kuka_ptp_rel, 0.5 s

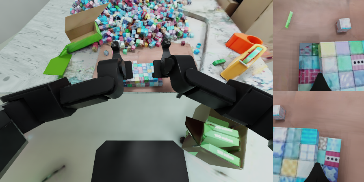R joints -39 25 64 -112 -42 -60 67, 550 -70 47, 53 23 -81, 17 -97 -17, 0. L joints 42 -24 -73 114 34 81 -71, 537 81 51, 58 -11 -81, 3 -99 16, 0. Torso joints 152. Base. Camera 218 25 442, 50 0 -87, 0 -100 0

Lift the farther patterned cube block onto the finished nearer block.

R: PTP_REL {A1 0.50, A2 -0.03, A3 -0.22, A4 -0.13, A5 -0.22, A6 0.77, A7 -0.82}
L: PTP_REL {A1 -0.49, A2 0.27, A3 0.44, A4 0.05, A5 0.13, A6 -0.74, A7 0.18}
